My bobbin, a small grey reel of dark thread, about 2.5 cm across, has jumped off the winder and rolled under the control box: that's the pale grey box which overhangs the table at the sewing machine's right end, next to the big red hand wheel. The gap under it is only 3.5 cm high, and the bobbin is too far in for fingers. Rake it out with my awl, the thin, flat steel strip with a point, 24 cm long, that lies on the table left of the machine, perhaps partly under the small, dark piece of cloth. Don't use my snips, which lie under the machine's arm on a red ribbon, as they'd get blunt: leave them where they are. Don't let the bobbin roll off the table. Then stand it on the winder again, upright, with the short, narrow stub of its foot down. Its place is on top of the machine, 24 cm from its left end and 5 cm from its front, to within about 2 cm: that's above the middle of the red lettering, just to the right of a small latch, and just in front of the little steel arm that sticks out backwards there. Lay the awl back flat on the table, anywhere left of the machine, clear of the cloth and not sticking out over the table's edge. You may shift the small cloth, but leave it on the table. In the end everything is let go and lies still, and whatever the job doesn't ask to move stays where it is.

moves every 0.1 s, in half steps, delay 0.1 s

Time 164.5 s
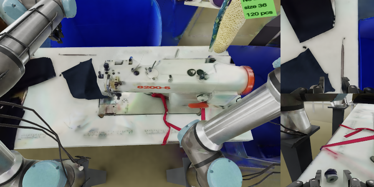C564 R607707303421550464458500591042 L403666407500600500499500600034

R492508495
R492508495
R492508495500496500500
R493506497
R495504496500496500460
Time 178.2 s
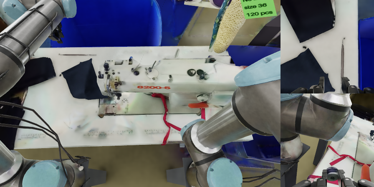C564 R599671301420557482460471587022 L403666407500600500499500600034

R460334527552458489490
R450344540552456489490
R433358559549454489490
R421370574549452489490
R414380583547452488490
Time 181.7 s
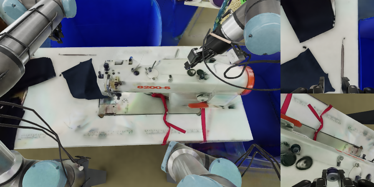C564 R547633343458591502417463458022 L403666407500600500499500600034

R343536507561438493490
R358528498555446494490
R382520490546454498490
R411514489534466498490
R442508489523478500490
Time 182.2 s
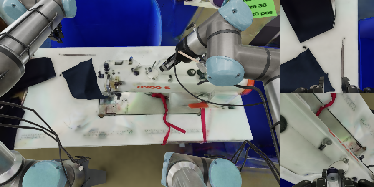C564 R524638345459590517434484426022 L403666407500600500499500600034

R467504492512488500490
R482502494507494500490
R491502496
R496502498
hold
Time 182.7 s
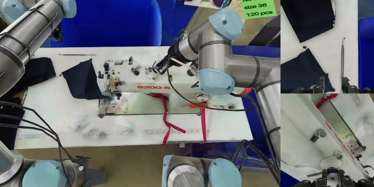C564 R519639344458588521440490421022 L403666407500600500499500600034

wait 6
R501502502
R501504502
R502506503
R502508503
R502508503
R502508503
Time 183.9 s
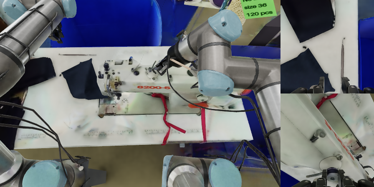C564 R519639344458588521440490420022 L403666407500600500499500600034

R502508503
R502508503
R502508503
R502508503
R502510503
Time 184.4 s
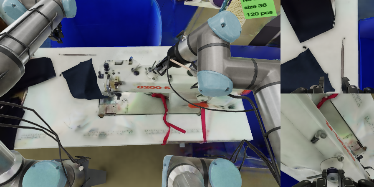C564 R519640344458588521440490420022 L403666407500600500499500600034

R502510503
R502510503
R502508503
R501508502
R501508502
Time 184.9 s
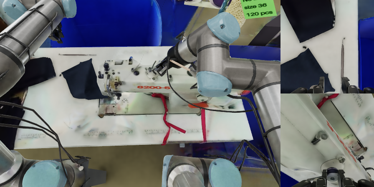C564 R519642345458588521440490420022 L403666407500600500499500600034

R501508502
R501508502
R501508502
R501508502
R500508500
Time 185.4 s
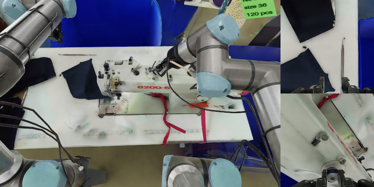C564 R519643345458588521440490420022 L403666407500600500499500600034

R500508500
R500508500
R501508502
R501508502
R501508502
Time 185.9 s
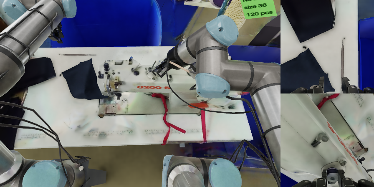C564 R519644345458588521440490420022 L403666407500600500499500600034

R501508502
R500508500
R500500500
hold
R500498500
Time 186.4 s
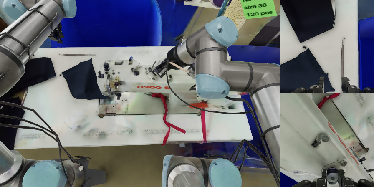C564 R519644345457588522440491420022 L403666407500600500499500600034

R500496500
R501494502
R501494502
R501496502
hold
hold
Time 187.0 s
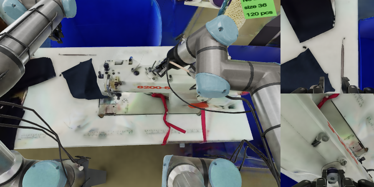C564 R519644345458588521440490420022 L403666407500600500499500600034

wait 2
R500502500
R500502500500500500514
R500502500500500500507
R500502500500500500507
R500502500500500500507
hold
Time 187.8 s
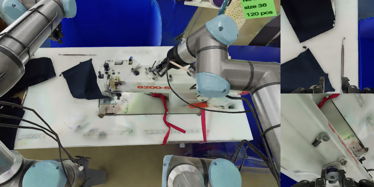C564 R519644345458588521440490420028 L403666407500600500499500600034

hold
hold
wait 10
R500500500500500500509
R500500500500500500509
R500500500500500500509
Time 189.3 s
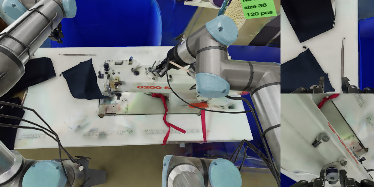C564 R519644345458588521440490421029 L403666407500600500499500600034

R500500500500500500509
hold
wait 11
R502492499
R505484497
R515460493
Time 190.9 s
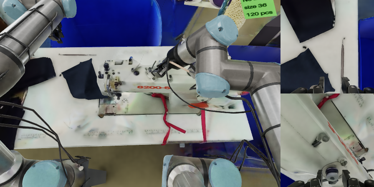C564 R519644345458588521440490421038 L403666407500600500499500600034

R523436488
R533406485
R540384481
R537386480
R535394481
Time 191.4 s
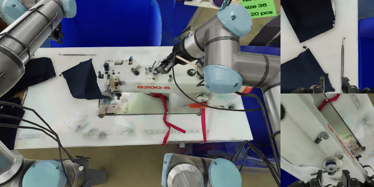C564 R523634343458588521440490421038 L403666407500600500499500600034

R524424485
R515450491
R509472495
R503486498
R502492499
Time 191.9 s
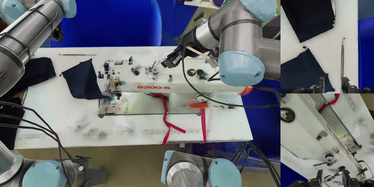C564 R526623341458588521440490421038 L403666407500600500499500600034

R500496500
hold
hold
hold
hold
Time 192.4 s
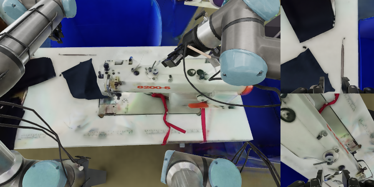C564 R527622341458588521440490421038 L403666407500600500499500600034

hold
hold
hold
hold
hold
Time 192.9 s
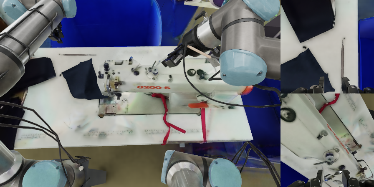C564 R527622341458588521440490421038 L403666407500600500499500600034

hold
hold
hold
hold
hold
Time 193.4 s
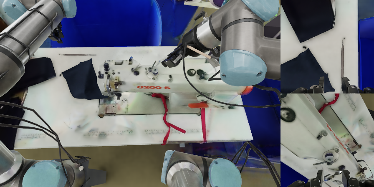C564 R526622341458588521440490421038 L403666407500600500499500600034

done
